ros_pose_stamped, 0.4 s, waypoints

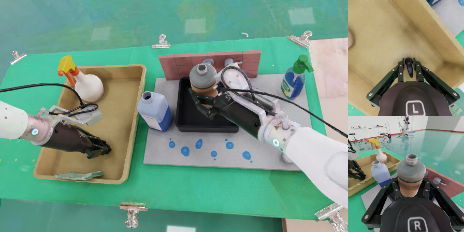R 503 66 161, 67 65 -35, 70 -72 0, 66. L 362 381 17, 18 -18 -97, -69 -72 1, 29. Camera 142 -2 700, 43 22 -88, 11 -98 -19
right_pose: {position: {x: 0.5033, y: 0.0665, z: 0.1614}, orientation: {x: -0.762, y: -0.310, z: -0.528, w: 0.213}}
right_gripper: {position: 0.0661}
left_pose: {position: {x: 0.3617, y: 0.3806, z: 0.0170}, orientation: {x: 0.921, y: -0.369, z: 0.116, w: 0.051}}
left_gripper: {position: 0.0286}

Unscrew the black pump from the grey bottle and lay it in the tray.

right_pose: {position: {x: 0.5042, y: 0.0658, z: 0.1615}, orientation: {x: -0.762, y: -0.310, z: -0.528, w: 0.213}}
right_gripper: {position: 0.0254}
left_pose: {position: {x: 0.3641, y: 0.3782, z: 0.0174}, orientation: {x: 0.920, y: -0.371, z: 0.119, w: 0.053}}
left_gripper: {position: 0.0551}
